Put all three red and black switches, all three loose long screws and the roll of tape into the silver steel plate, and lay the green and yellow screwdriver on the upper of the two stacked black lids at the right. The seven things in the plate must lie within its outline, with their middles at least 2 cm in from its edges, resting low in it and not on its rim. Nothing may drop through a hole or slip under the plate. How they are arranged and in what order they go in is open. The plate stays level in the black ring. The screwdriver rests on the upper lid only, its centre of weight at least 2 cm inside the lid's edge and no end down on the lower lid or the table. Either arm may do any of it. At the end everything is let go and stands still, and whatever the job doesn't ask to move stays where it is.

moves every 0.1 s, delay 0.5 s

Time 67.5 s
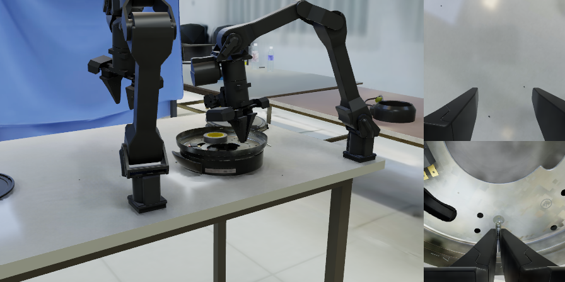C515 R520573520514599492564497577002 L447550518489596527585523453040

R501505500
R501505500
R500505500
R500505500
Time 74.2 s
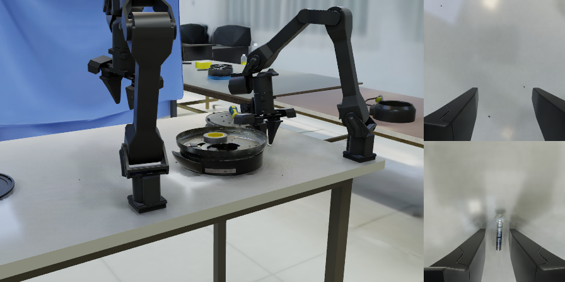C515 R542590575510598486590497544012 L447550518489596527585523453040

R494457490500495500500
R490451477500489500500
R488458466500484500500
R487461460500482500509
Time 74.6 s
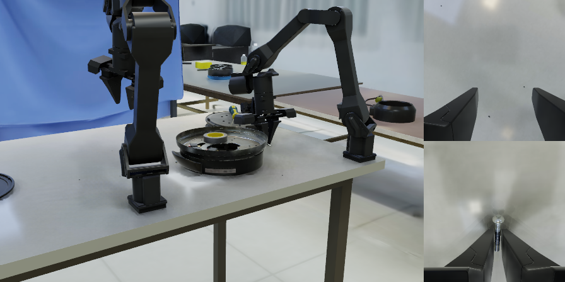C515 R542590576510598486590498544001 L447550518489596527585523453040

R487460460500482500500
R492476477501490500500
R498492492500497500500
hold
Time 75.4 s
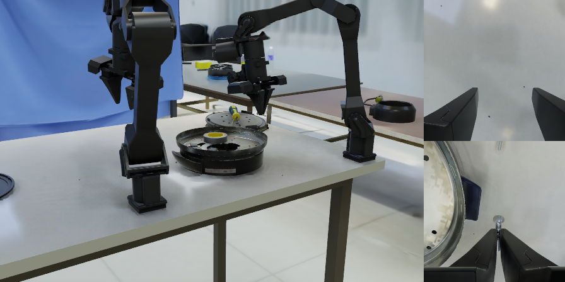C515 R534564558513598489573498568002 L447550518489596527585523453040

R486506477500489500500
R475511456500480500500
R472515439500475500500
R476517432500474501500
R484515437500477501500
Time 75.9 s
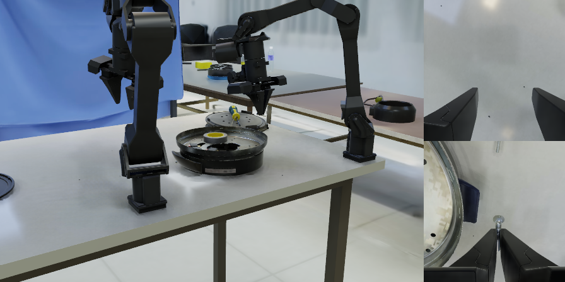C515 R534564557514598489572497569002 L447550518489596527585523453040

R492511456500484500500
R497504482500494500500
R499500497
hold
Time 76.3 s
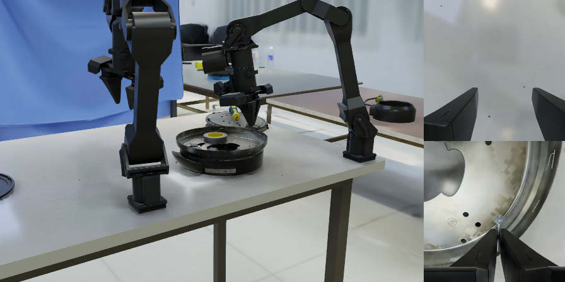C515 R525570536517598494547497588002 L447550518489596527585523453040

hold
hold
hold
R501502500
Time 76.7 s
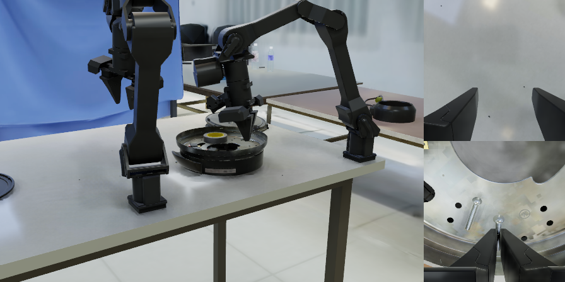C515 R523573525517598496535498594002 L447550518489596527585523453040

R502504501500499500500
R502505501
R501504501
R501504502
R502504501
R501504501
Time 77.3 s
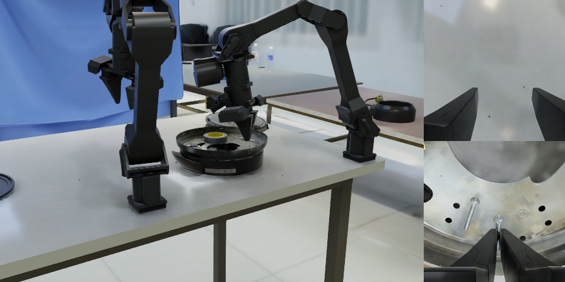C515 R523573525518598496535497594002 L447550518489596527585523453040

R500505500
R500505500
R501505500
R500505500
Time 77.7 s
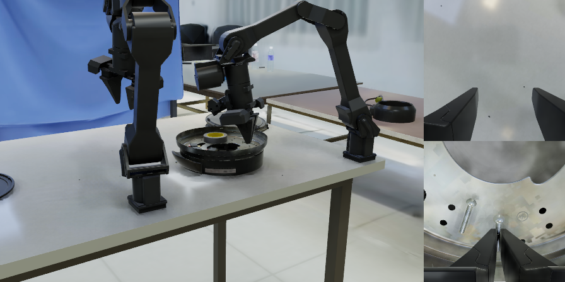C515 R524575525518598496534497594002 L447550518489596527585523453040

R500505500
R500503500
hold
hold
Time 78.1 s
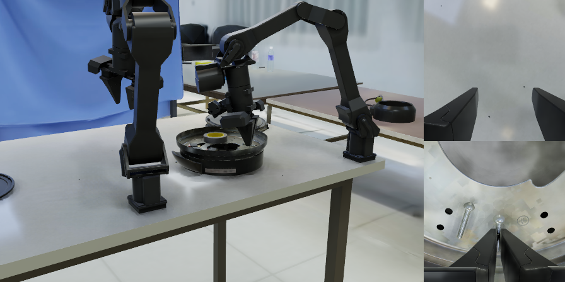C515 R524577525517598496534498594002 L447550518489596527585523453040

hold
hold
R500500500500499501514
R500500500500499501514
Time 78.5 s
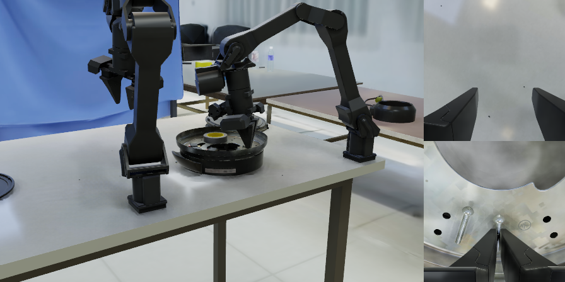C515 R524578525517598496534498594002 L447550518489596527585523453040

R501499501501500500507
R499497501
R497478501500500501500
R495460502499500502500
R494451505499500504500
R495452507499500504500
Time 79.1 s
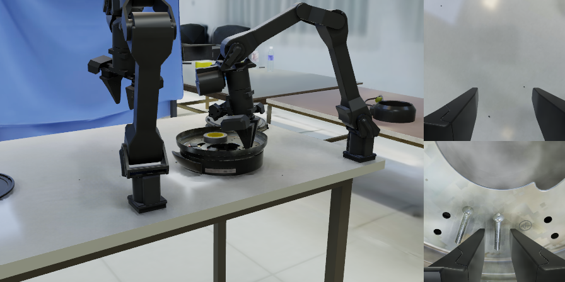C515 R524578525517599496534498594015 L447550518489596527585523453040

R498458516499505507500
R501464525499510510500
R502468531498512512500
R503468532498512512500
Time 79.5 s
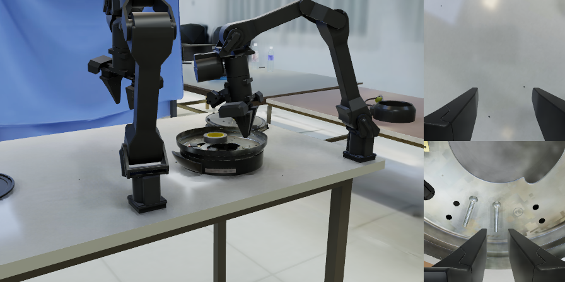C515 R522565526515599496534499594015 L447550518489596527585523453040

R504469533498512511500
R504469532498512512500
R503482519498507507500
R501494506499502502500
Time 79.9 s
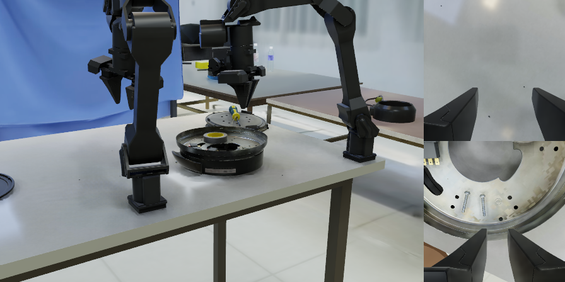C515 R521550535502600493544505590015 L447550518489596527585523453040

hold
hold
hold
hold
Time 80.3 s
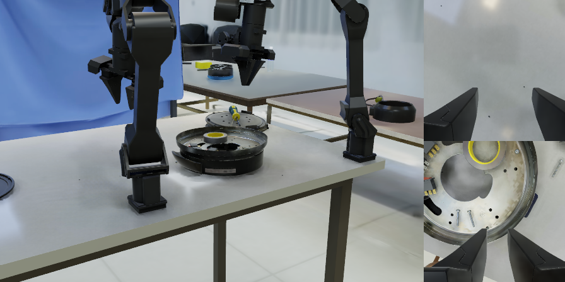C515 R522539547486599491556515581015 L447550518489596527585523453040

R499505503500501500500
R495517511499504500500
R492534521498508500500
R492548531498511501500
R497558536497513501500
R504562537497513501500
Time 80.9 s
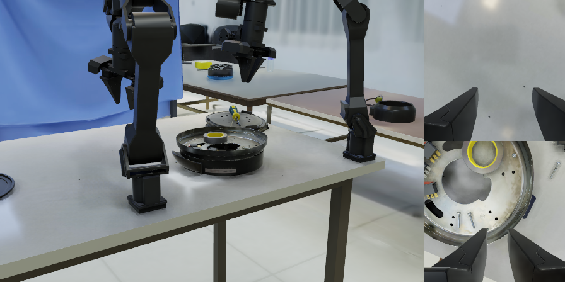C515 R522540546487599491556515581015 L447550518489596527585523453040

R511562534496513500500
R515554529497512501500
R516542521498510501500
R511526512499506501500
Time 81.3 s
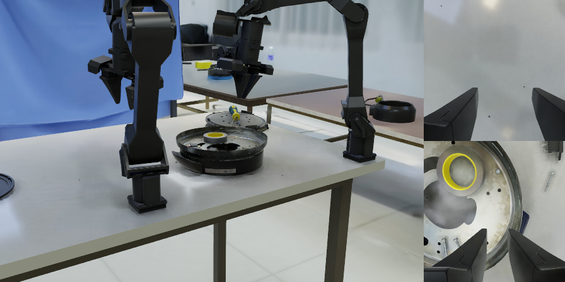C515 R520557557485598490567518572015 L447550518489596527585523453040

R505510504
hold
hold
hold
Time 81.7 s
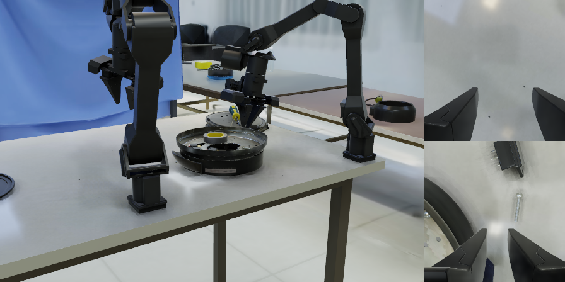C515 R526579569482598489578521559015 L447550518489596527585523453040

hold
hold
R500502500
R499504499499501499500
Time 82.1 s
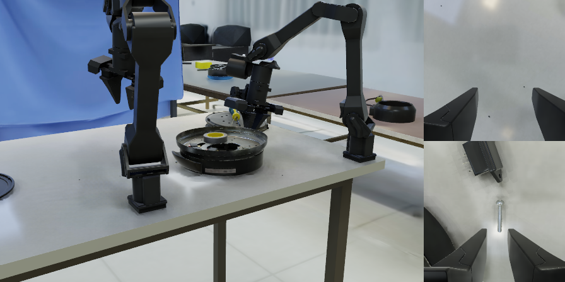C515 R527582570481598489579522557015 L447550518489596527585523453040

R499505500
R499504500
R499504500499501500500
R499504500
R499505500499501499500
R499505500
R500504500499501499500
R500504500
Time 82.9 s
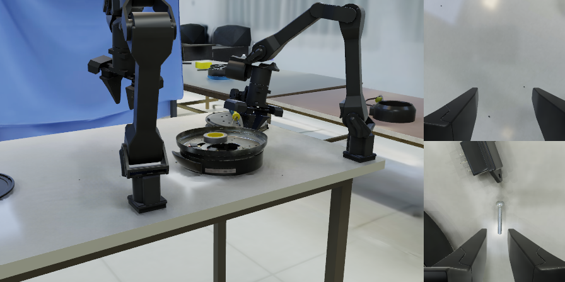C515 R527583570482598488580522557015 L447550518489596527585523453040

R499505500499502499500
R499504500
R499504500
R499505500499501500500
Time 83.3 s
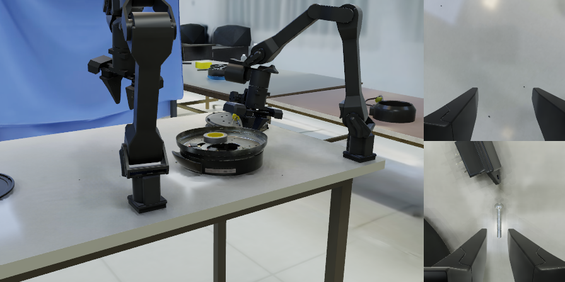C515 R527585570483598487580522555015 L447550518489596527585523453040

R499505500
R499504500499501500500
R499504500
R498504500
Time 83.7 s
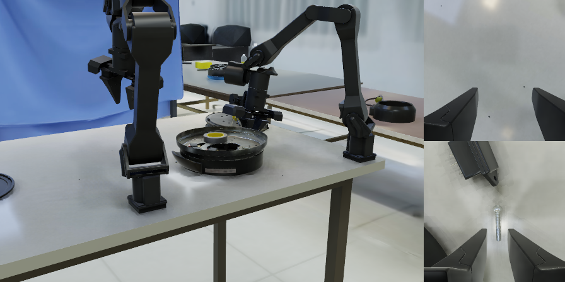C515 R527587570484598487582521553015 L447550518489596527585523453040

R498505499
R499505499
R499504499
R500504500
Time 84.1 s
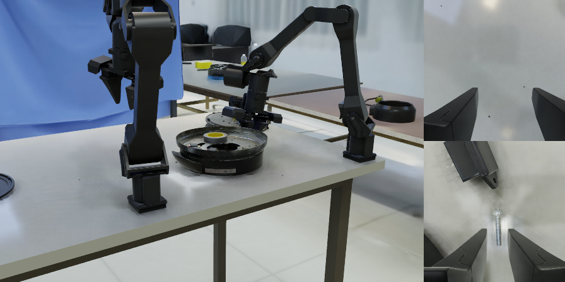C515 R526589569484598485582522552015 L447550518489596527585523453040

R500504500
R500500500
R500500500
R499499501
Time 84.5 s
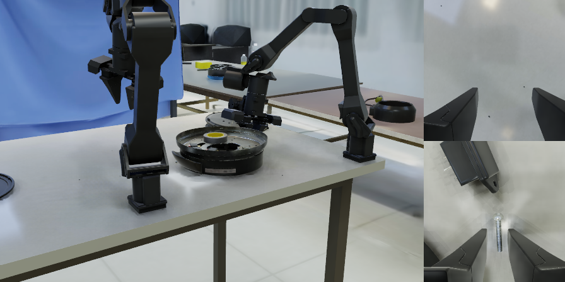C515 R526590569484598485582522552015 L447550518489596527585523453040

hold
hold
R500501500500500500495
R500501501500500500495
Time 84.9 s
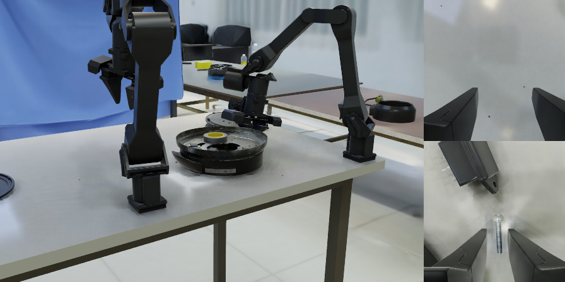C515 R526590569483598485582522552015 L447550518489596527585523453040

R500502500500500500495
R500501500500500501495
R500501500500500500495
hold
R504482501
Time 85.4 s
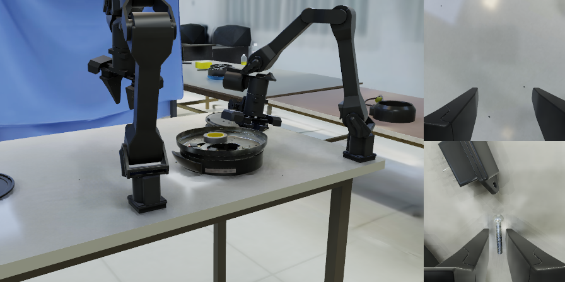C515 R526591569484598485582522552007 L447550518489596527585523453040

R507464502
R505456493500495501509
R503459481500490501500
R500463471500487500500
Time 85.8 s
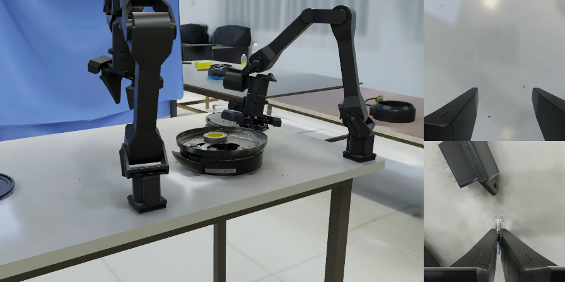C515 R526591569483597485582522552001 L447550518489596527585523453040

R498465467500486500500
R498480479500491500500
R500493493501497500500
hold
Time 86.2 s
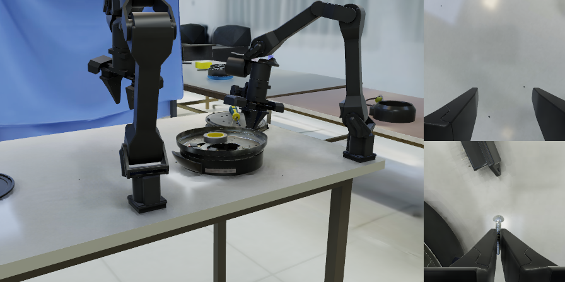C515 R528576567484597484579522557001 L447550518489596527585523453040

hold
hold
hold
R498501493500494500500
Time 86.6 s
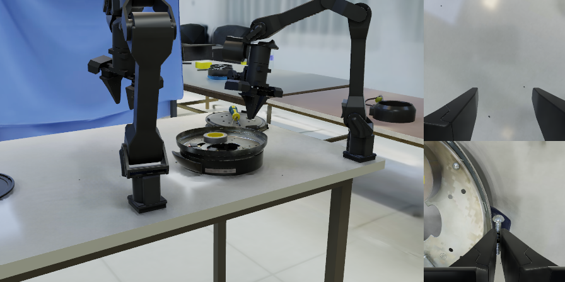C515 R527567559486597482571522566002 L447550518489596527585523453040

R495502474500481500500
R494504453500466500500
R496504441500458500500
R500504444500460500500
R502503462500472500500
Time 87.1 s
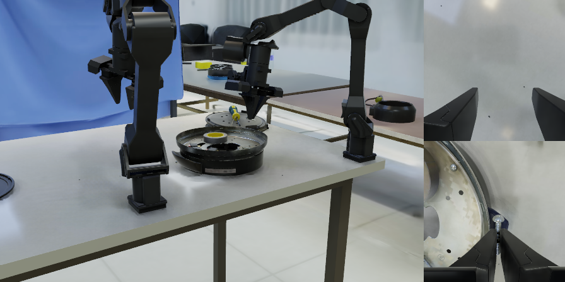C515 R527567558487598483571522568002 L447550518489596527585523453040

R501502485500488500500
R499500497
hold
hold
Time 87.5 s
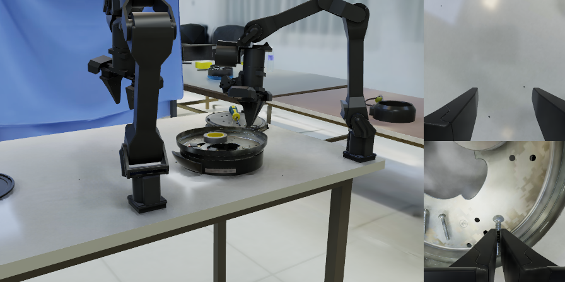C515 R526569538497597477527523593002 L447550518489596527585523453040

hold
hold
R500504498
R499506497
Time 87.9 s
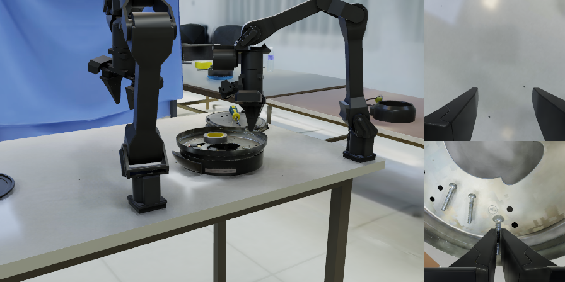C515 R526569534500597477518523596002 L447550518489596527585523453040

R499507496
R499506496
R499506496500500499500
R499506497
R499505497
R499504498
R500504499
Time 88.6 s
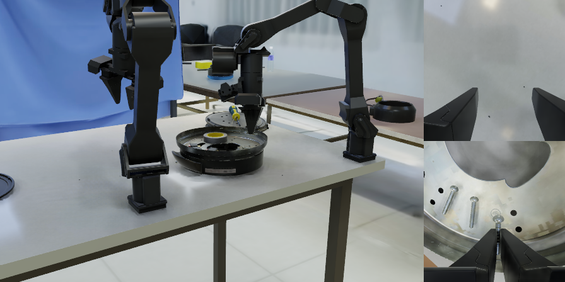C515 R525571532500597477518523596002 L447550518489596527585523453040

R500505499
R500505499
R500505499
R500503500
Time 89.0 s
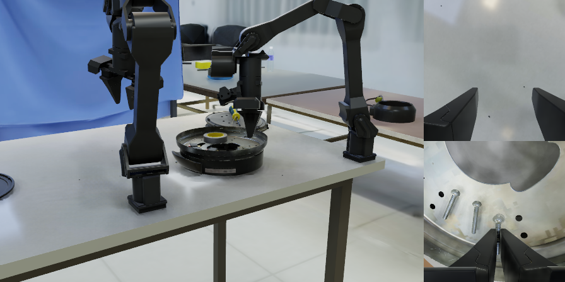C515 R525573531500597477518523596002 L447550518489596527585523453040

R500504500
R501504500
R501505500
R500505500
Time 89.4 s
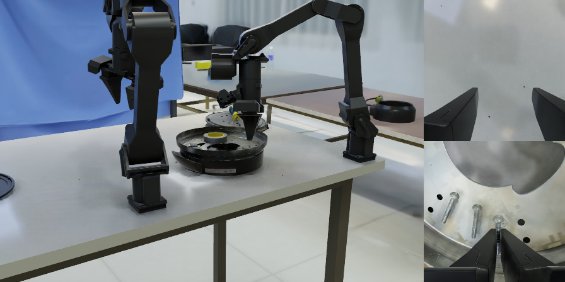C515 R525575531500597477518523596002 L447550518489596527585523453040

R500505500
R500503500
hold
hold
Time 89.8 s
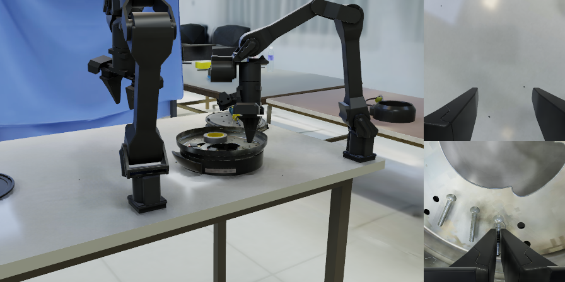C515 R525577531500597477518523596002 L447550518489596527585523453040

hold
hold
R501500500500500500514
R500500501500501500513
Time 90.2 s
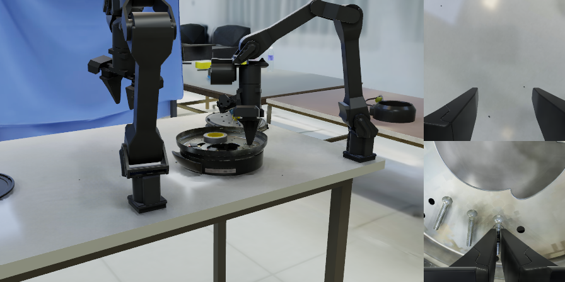C515 R525578531500597477518523596002 L447550518489596527585523453040

R500499500500500500506
R500498501
R500484504
R502472507
R501479505
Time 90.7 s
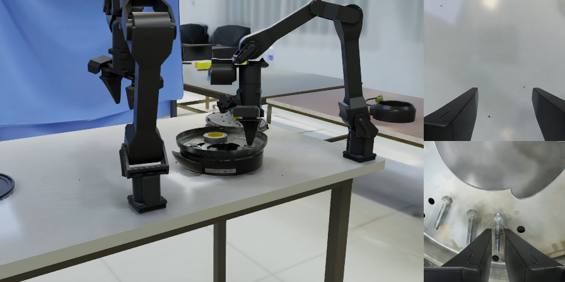C515 R525578531501597477518523596017 L447550518489596527585523453040

R501493502
hold
hold
hold
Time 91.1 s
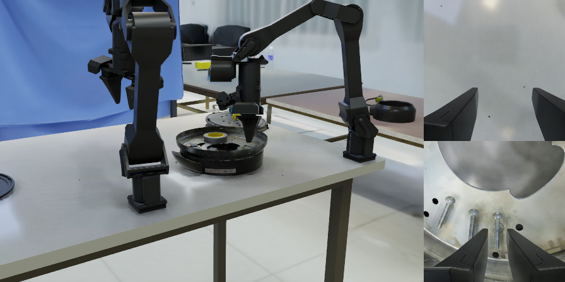C515 R525572532501597477518523596013 L447550518489596527585523453040

R501498506500502501500
R504491523502507503500
R509482546506514506500
R518474562510519508500
R529471570512522508500
R539471570513524507500
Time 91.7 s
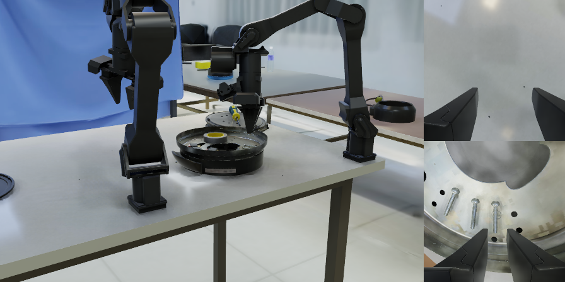C515 R525570533500597477519523596013 L447550518489596527585523453040

R545474562513524506500
R546478551513522505500
R540484536510517503500
R527490520506511501500
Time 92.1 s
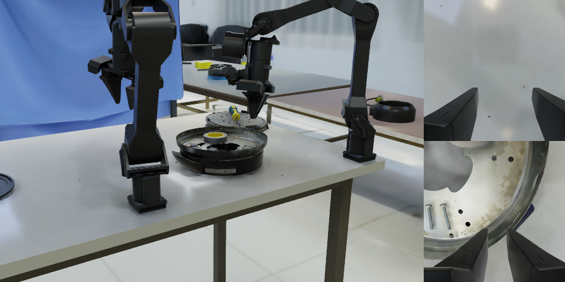C515 R531561555486598490539515591013 L447550518489596527585523453040

R511496507503505500500
R502499501
hold
hold
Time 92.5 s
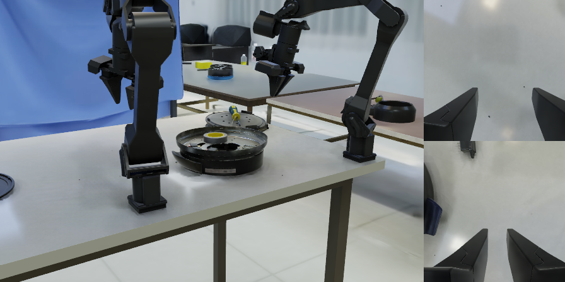C515 R548552577479597512564505577013 L447550518489596527585523453040

hold
hold
hold
hold
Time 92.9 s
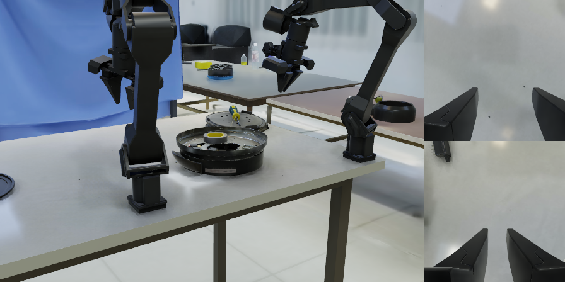C515 R551551578479597515566503575013 L447550518489596527585523453040

hold
hold
hold
hold
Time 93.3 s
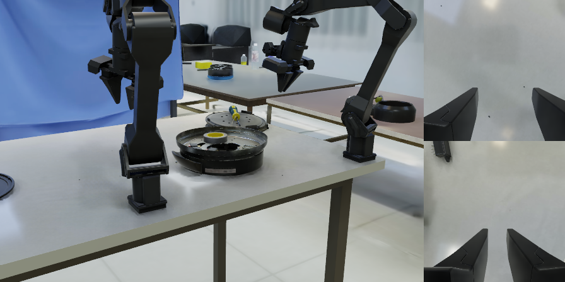C515 R551551578479597515566503575013 L447550518489596527585523453040

hold
hold
hold
hold
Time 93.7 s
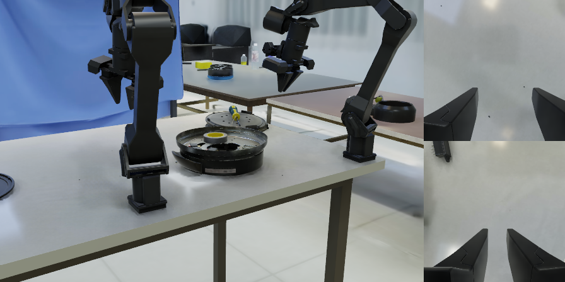C515 R551551578479597515566503575013 L447550518489596527585523453040

done
